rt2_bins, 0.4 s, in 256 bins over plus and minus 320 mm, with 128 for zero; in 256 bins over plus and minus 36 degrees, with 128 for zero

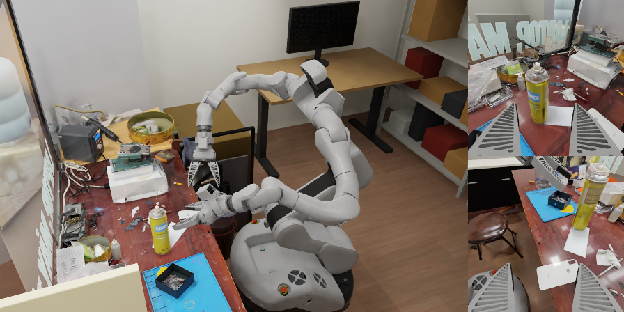R 471 -5 138, 18 68 -71, 97 -25 0, 119. L 600 238 194, 69 -49 -54, -57 -82 1, 103. Base. Camera 703 1417 1275, -21 -80 -56, -97 25 0

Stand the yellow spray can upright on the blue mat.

0 128 128 128 128 128 128 3 136 126 124 129 128 128 36 128 128 128
